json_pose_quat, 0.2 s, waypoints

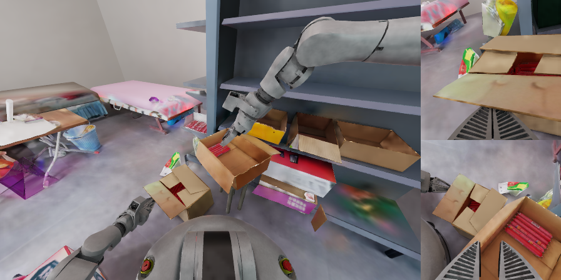R 500 -39 653, 25 42 -87, 94 -32 12, 29. L 440 341 288, 82 -12 -56, -32 -90 -28, 0. Base. Camera 38 24 987, 81 0 -58, 0 -100 0
{"right": {"position": [0.500, -0.039, 0.653], "rotation": [0.095, -0.777, -0.576, -0.234], "gripper": 0.029}, "left": {"position": [0.440, 0.341, 0.288], "rotation": [0.044, -0.856, 0.214, -0.469], "gripper": 0.000}, "base": [0.000, 0.000, 0.000]}

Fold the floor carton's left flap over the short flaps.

{"right": {"position": [0.500, -0.039, 0.654], "gripper": 0.030}, "left": {"position": [0.447, 0.331, 0.310], "rotation": [0.042, -0.856, 0.208, -0.471]}}
